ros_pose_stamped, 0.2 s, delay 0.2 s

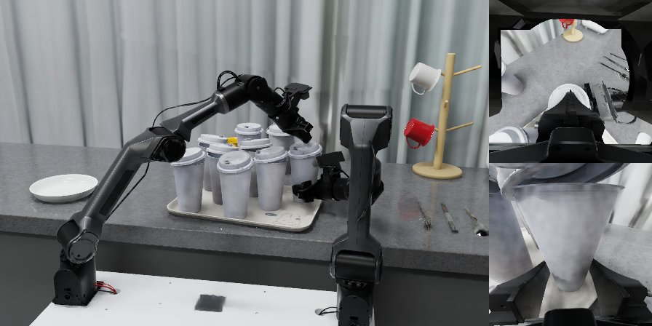R 386 -175 42, 68 69 -24, 71 -70 -1, 65. L 388 -169 183, 48 -57 -66, -76 -65 0, 0. Camera -910 -228 513, 94 16 -30, 17 -99 0
right_pose: {position: {x: 0.3859, y: -0.1752, z: 0.0424}, orientation: {x: -0.727, y: -0.303, z: -0.567, w: 0.242}}
right_gripper: {position: 0.0653}
left_pose: {position: {x: 0.3885, y: -0.1686, z: 0.1834}, orientation: {x: 0.828, y: -0.384, z: 0.371, w: 0.173}}
left_gripper: {position: 0.0000}

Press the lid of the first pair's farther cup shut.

right_pose: {position: {x: 0.3859, y: -0.1752, z: 0.0424}, orientation: {x: -0.727, y: -0.304, z: -0.567, w: 0.241}}
right_gripper: {position: 0.0615}
left_pose: {position: {x: 0.3883, y: -0.1677, z: 0.1750}, orientation: {x: 0.832, y: -0.384, z: 0.362, w: 0.171}}
